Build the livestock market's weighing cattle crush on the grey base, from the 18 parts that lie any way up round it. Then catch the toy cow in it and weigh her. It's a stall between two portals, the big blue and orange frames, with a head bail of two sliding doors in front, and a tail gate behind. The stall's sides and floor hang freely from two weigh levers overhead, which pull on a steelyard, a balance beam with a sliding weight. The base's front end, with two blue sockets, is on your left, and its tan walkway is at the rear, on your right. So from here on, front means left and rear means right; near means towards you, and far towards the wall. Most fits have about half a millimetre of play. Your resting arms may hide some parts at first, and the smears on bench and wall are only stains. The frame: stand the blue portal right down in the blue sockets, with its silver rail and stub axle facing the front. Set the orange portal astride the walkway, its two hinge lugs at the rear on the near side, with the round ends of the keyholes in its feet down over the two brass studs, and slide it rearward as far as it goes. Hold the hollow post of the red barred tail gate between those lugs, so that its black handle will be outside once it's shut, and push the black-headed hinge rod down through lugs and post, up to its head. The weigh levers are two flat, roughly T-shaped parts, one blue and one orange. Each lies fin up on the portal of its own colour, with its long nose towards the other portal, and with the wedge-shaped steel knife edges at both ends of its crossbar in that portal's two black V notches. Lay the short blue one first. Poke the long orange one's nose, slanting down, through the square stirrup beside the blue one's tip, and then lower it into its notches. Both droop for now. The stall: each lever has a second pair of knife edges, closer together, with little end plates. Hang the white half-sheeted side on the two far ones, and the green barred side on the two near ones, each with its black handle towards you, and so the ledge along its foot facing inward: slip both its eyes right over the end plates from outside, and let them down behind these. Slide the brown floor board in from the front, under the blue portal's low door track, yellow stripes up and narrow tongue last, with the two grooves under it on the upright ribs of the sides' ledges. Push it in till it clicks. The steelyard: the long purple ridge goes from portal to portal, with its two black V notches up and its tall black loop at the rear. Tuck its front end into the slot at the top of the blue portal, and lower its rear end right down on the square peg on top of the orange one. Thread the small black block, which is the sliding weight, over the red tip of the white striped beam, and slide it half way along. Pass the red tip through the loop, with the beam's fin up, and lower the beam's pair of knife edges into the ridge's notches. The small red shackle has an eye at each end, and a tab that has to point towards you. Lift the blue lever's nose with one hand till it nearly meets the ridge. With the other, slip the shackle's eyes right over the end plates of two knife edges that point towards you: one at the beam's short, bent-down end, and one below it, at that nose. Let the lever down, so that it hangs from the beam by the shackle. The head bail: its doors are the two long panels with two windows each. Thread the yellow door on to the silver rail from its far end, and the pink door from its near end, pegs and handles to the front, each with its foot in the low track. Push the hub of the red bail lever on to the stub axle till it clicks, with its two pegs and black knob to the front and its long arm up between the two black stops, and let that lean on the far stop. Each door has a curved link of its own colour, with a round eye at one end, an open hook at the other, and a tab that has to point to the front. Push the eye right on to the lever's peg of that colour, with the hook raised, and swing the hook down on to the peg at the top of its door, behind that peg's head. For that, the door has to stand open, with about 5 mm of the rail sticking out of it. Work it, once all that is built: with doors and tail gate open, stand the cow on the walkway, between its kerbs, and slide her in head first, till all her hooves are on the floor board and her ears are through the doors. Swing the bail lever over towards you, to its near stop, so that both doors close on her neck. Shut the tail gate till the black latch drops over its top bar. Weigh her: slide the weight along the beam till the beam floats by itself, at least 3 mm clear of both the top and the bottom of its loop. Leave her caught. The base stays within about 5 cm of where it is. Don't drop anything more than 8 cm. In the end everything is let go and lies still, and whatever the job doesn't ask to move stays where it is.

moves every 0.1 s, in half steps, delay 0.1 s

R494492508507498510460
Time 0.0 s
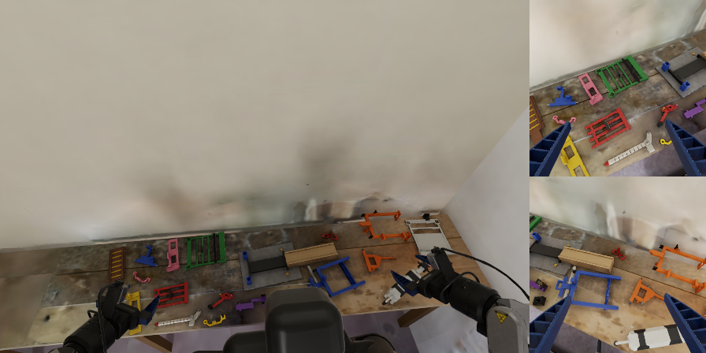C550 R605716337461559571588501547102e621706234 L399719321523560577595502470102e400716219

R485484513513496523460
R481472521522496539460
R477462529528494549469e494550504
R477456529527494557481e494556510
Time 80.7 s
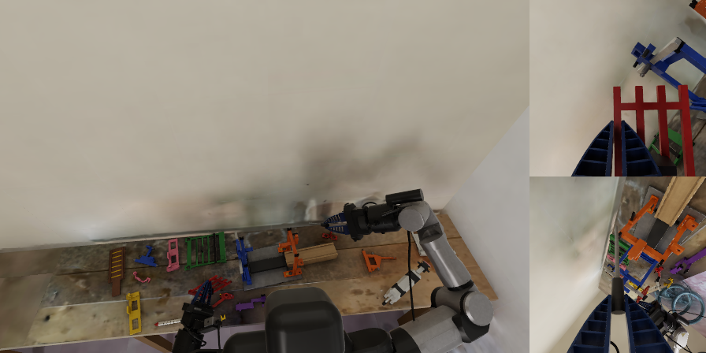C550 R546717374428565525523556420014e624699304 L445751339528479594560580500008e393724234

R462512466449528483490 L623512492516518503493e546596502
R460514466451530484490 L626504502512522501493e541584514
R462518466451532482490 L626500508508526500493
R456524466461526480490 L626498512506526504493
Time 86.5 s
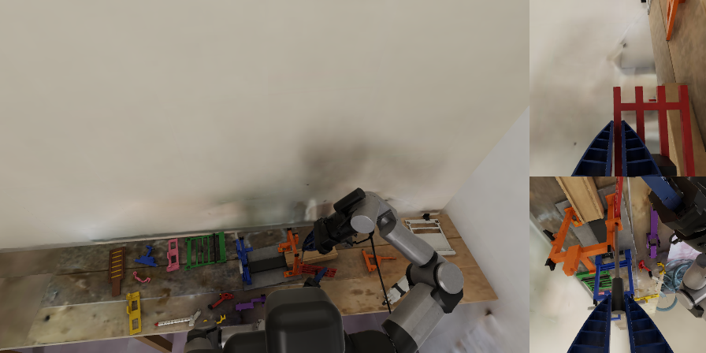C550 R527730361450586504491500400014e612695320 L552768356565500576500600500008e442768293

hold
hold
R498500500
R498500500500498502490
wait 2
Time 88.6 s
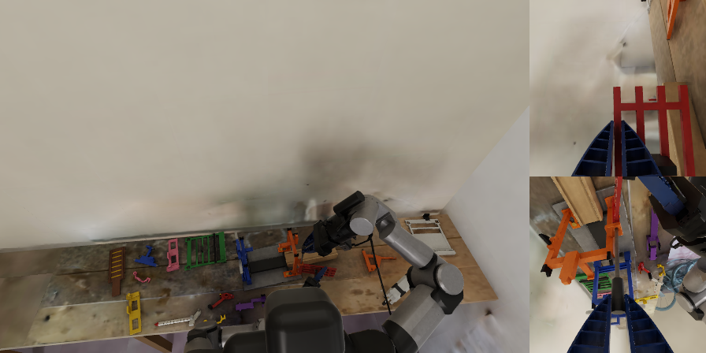C550 R527734361449586503492499400014e613697319 L552768357564500576500600500008e443768293

R500510498
R500510498
R500510498
R500510498
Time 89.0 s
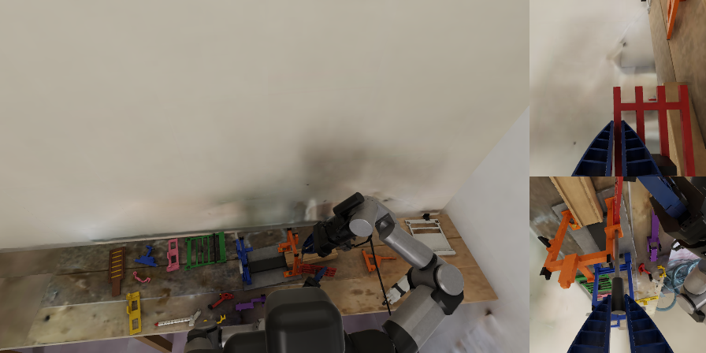C550 R527735361449586504492499400014e613697319 L552768357564500576500600500008e443768293

R500510498
R500510498
R500510498
R500510498
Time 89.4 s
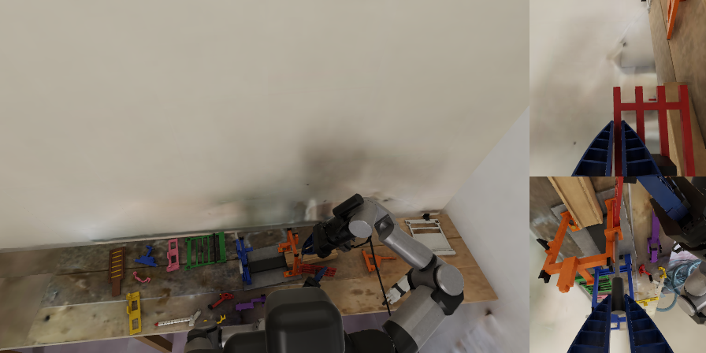C550 R527737361449586504492499400014e613698319 L552768357564500576500600500008e443768293

R500510498
R502510498
R502510500
R500510500
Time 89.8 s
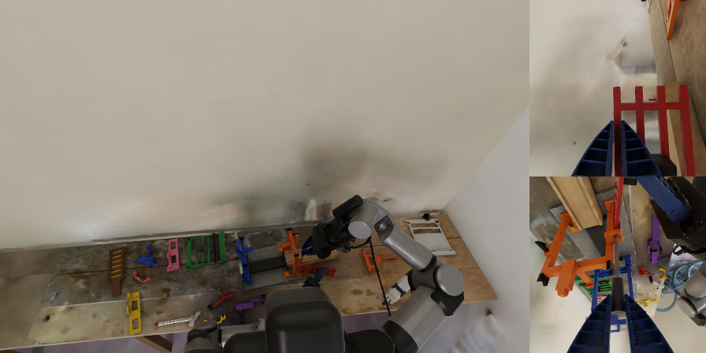C550 R527738361448586504492499400014e613699318 L552768357564500576500600500008e443768293

R500510498
R500510498
R500510498
R500510498
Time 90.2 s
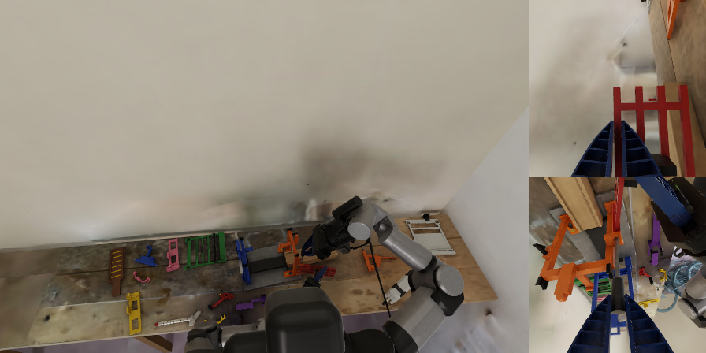C550 R527740361449586504492499400014e614699318 L552768357564500576500600500008e443768293

R500508498
R500508498
R502510500
R502512500
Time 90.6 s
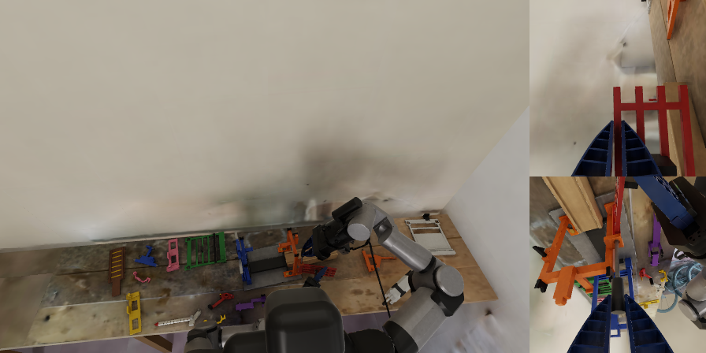C550 R527741361449586504492499400014e614700318 L552768357564500576500600500008e443768293

R500510498
R500510498
R500510498
R500510498
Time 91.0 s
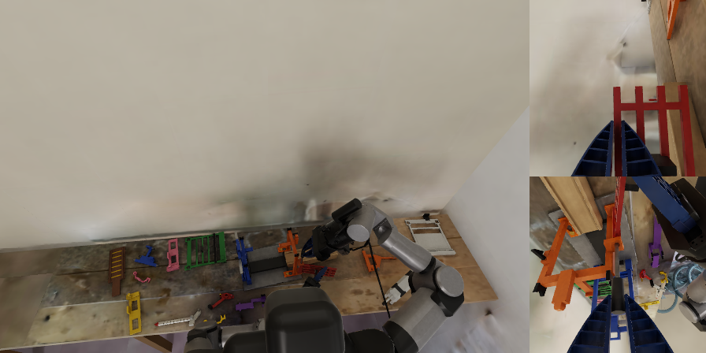C550 R527743361449586504492499400014e614701318 L552768357564500576500600500008e443768293

R500510498
R500510498
R500510498
R500510498
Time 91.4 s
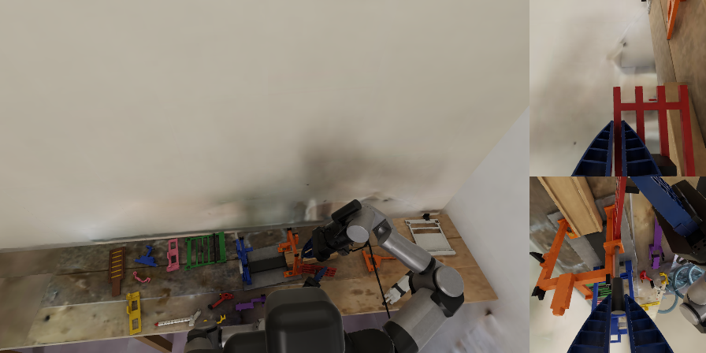C550 R527744361449586504492499400014e614701318 L552768357564500576500600500008e443768293

R500510498
R500510498
R500512498
R500512498
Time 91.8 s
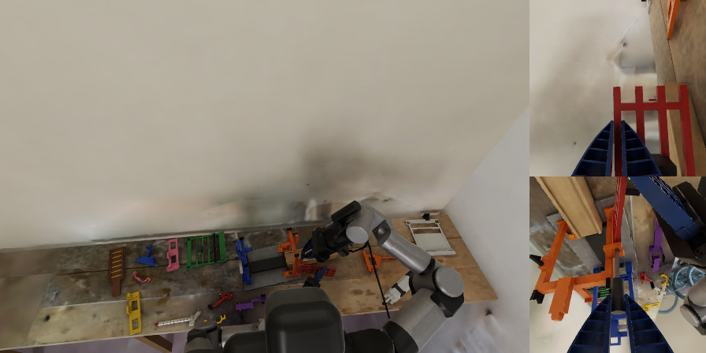C550 R527746361449586504492499400014e615702317 L552768357564500576500600500008e443768293

R500510498
R500510498
R500510498
R500510498
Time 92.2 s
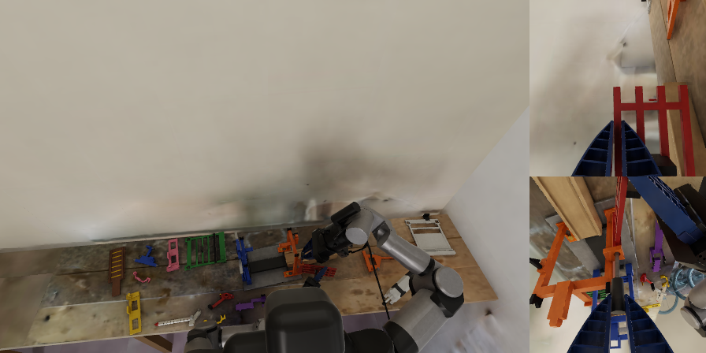C550 R527747361449586504492499400014e615702317 L552768357564500576500600500008e443768293

R500510498
R500510498
R500510498
R500510498
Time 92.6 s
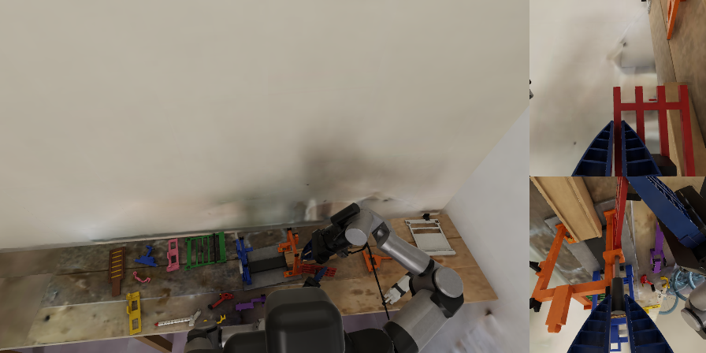C550 R527749361449586504492499400014e615703317 L552768357564500576500600500008e443768293

R500510498
R500510498
R500510498
R500510498
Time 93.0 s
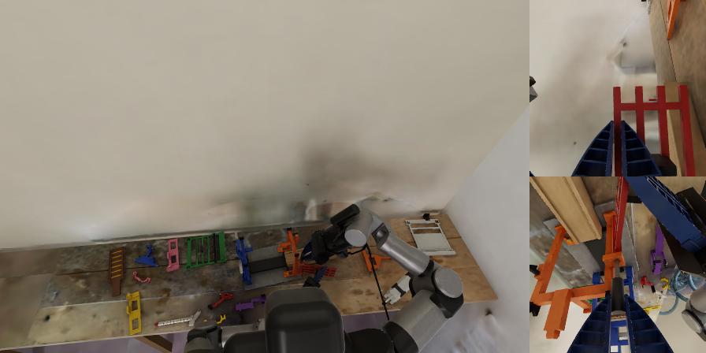C550 R527750361449586504492499400014e615704317 L552768357564500576500600500008e443768293

R500512498
R500512498
R500510498
R500510498
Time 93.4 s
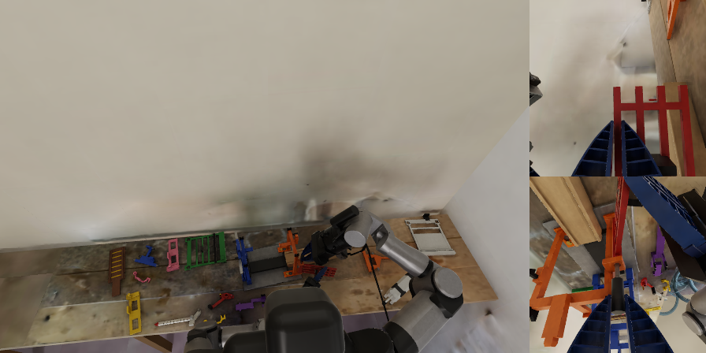C550 R527752361449586504492499400014e615705317 L552768357564500576500600500008e443768293

R500510498
R500510498
R500510498
R500510498
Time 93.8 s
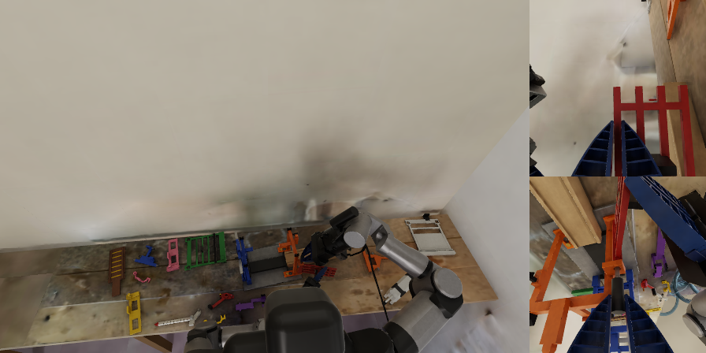C550 R527754361449586504492499400014e615705317 L552768357564500576500600500008e443768293

R500510498
R500510498
R500510498
R500510498
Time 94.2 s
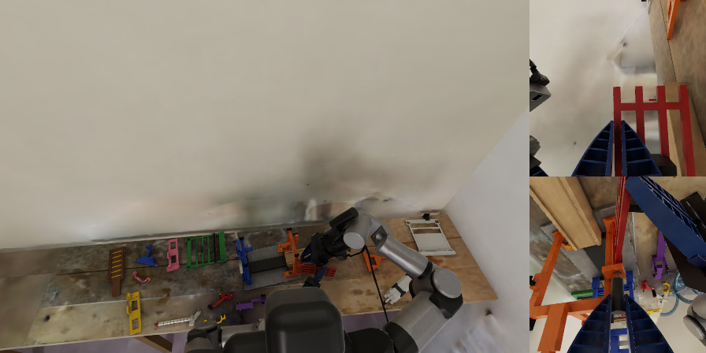C550 R527755361449586504492499400014e615706316 L552768357564500576500600500008e443768293

R500510498
R500510498
R500510498
R500510498
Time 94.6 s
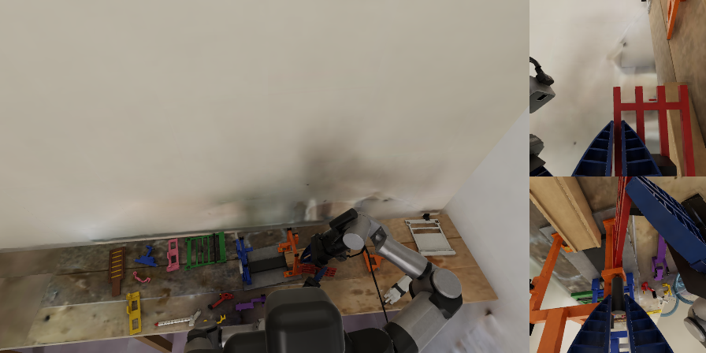C550 R527757361449586504492499400014e615706316 L552768357564500576500600500008e443768293

R500510498
R500510498
R500508498
R500500500
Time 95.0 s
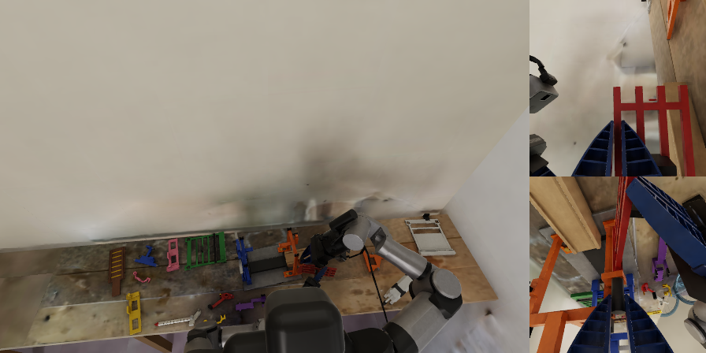C550 R527757361448586504492500400014e616707316 L552768357564500576500600500008e443768293

hold
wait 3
R500502500500500500514 L500500500500500500514
R500500500500500500508 L500500500500500500508
R500500500500500500505
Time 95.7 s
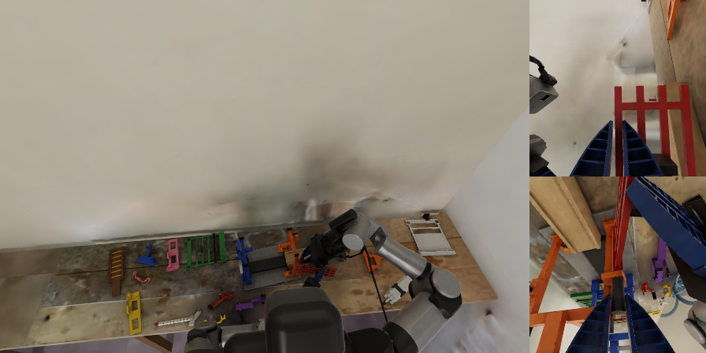C550 R527757361449586504492500400019e615707316 L552768357564500576500600500014e443768293

hold
hold
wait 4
R508488500 L491502490
R514478499 L483502479
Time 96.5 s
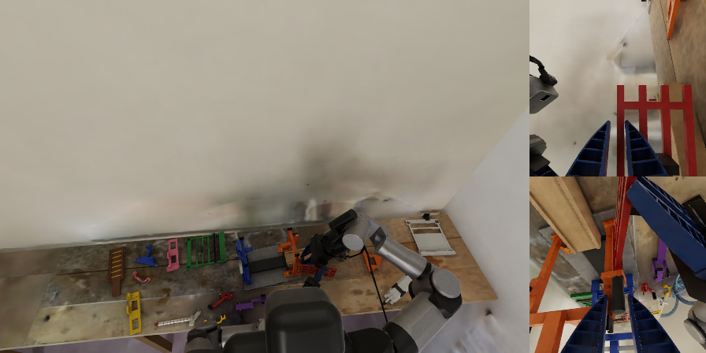C550 R527757360449586503493499400022e616707316 L552767356565500576500600500016e442768292

R522464501 L472506469
R516474501 L481504479
R506490504 L492506494
hold
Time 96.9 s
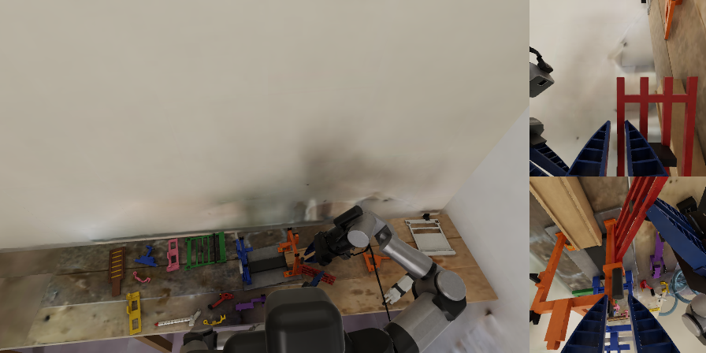C550 R530752360449586503492500400022e617705315 L549767352565500576500600500016e439768290

hold
hold
hold
hold
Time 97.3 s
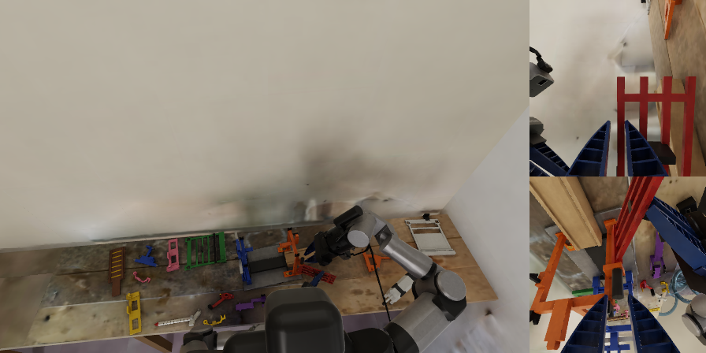C550 R530752360449586503492500400022e617705314 L549768352565500576500600500016e439768290

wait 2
R502498500508492502500
R504498500518484503500
R510496497530472505500
R514496495540464506500
R522494495542462504500
